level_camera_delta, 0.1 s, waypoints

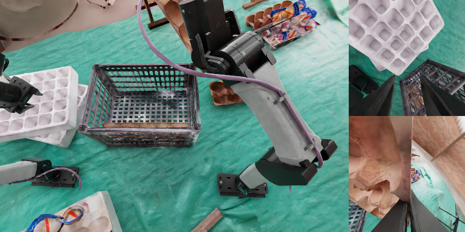R 118 315 403, 33 29 90, 80 -59 -11, 3. L -522 529 292, -4 95 31, 55 -24 80, 47. Camera 788, -2 92 38, 100 2 0

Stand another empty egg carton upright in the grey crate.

R463478497504492479497 L471519483493472504499
